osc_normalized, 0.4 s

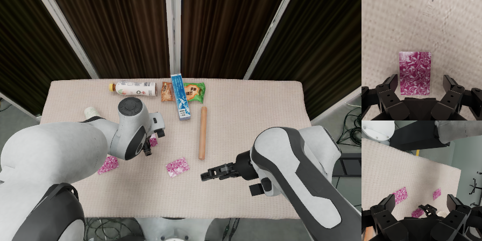R 324 -94 232, -18 68 -71, -18 68 71, 85. L 481 156 27, -2 0 -100, -93 -37 2, 76. Camera 214 4 914, 39 1 -92, 6 -100 1

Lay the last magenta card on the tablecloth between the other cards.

[-0.001, 0.000, -0.002, 0.000, 0.000, 0.000, -1.00, 0.000, -0.001, -0.009, 0.000, 0.000, 0.000, -0.79]
